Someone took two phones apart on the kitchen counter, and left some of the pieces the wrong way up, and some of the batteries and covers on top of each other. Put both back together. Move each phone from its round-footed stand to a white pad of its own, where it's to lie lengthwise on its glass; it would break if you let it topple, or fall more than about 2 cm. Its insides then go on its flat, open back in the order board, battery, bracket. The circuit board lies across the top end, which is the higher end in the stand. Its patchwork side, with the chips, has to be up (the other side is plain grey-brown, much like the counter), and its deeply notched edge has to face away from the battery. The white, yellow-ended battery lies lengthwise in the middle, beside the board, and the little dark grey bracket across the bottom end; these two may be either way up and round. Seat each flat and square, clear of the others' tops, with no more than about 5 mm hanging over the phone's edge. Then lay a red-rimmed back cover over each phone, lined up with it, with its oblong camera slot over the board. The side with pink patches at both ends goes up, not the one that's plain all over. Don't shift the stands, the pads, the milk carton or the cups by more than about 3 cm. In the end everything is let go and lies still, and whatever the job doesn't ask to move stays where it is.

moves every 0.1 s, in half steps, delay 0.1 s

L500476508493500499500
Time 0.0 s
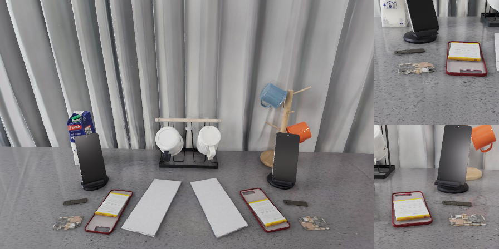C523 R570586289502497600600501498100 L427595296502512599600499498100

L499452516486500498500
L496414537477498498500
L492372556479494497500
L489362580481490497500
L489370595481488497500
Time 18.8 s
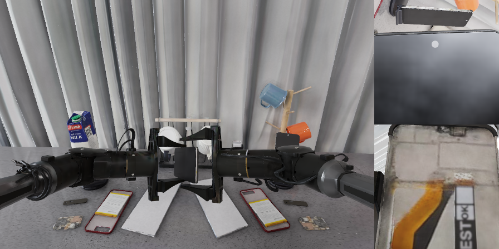C523 R503569356410523536502587451100 L499574363589524538502414550073

R500500500500500500461
R500500500500500500476
R500500500500500500489
R500500500500500500489
R500500500500500500489
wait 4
L500500500500500500527
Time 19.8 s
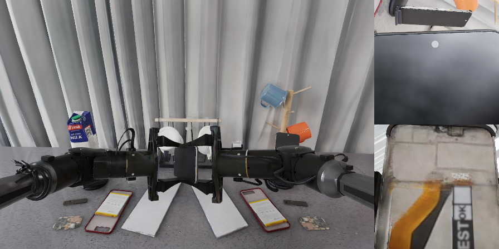C523 R503569355410523536503587451073 L499574363589524538502414550073

L500500500500500500527
L500500500500500500518
hold
hold
hold
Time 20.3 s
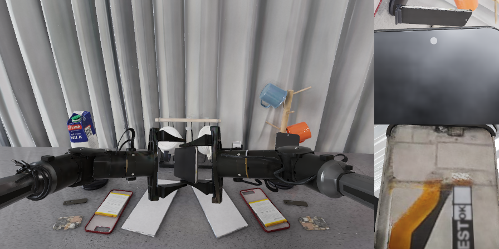C523 R503570356410523536503587450073 L499574363589524538502414550099

hold
R508498497503500497490 L486498495
R514498494504498496490 L471496490
R520504496509496487490 L450494495500496500500
R523508499513494480490 L431496504500492503500
R523514505520492469490 L427500514500488503500
R523520510524490462490 L430506520500488503500
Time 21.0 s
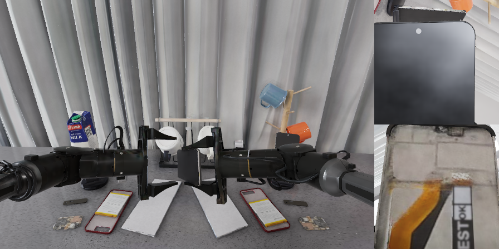C523 R505571356411529535510588454073 L492571362589523540501413550099

R525528517525490458490 L444508519499490501500
R528534523524492457490 L457510517499492501500
R528538526524492457490 L474510511
R529538527525494455490 L485510508
R530536530525494455490 L492510503
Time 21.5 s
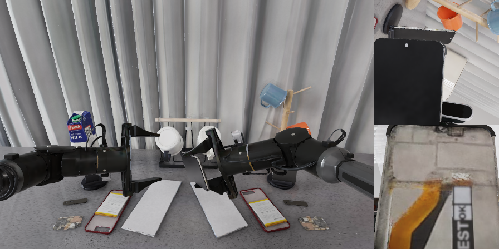C523 R508574359418547534538588471073 L483571365586524545498413550099

R528536529528494455490 L493510505
R527532530528494455490 L493510505
R527530533529494456490 L493510505
R528528537531496455490 L494510503
R530528538531498455490 L497508503
